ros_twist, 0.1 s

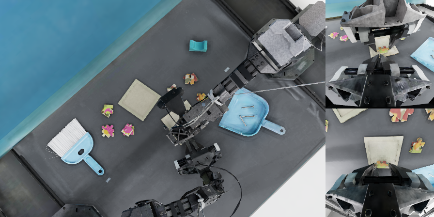R 18 -38 24, -1 3 -100, -8 -100 -3, 48. L -11 -14 16, 84 -28 -47, -32 -95 0, 0. Camera -37 123 1396, 12 -10 -99, -67 -74 0

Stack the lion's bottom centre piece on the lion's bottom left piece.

right_twist: {linear: {x: -0.001, y: 0.000, z: -0.005}, angular: {x: 0.00, y: 0.00, z: 0.00}}
right_gripper: {position: 0.037}
left_twist: {linear: {x: 0.000, y: 0.000, z: 0.000}, angular: {x: 0.00, y: 0.00, z: 0.00}}
left_gripper: {position: 0.000}
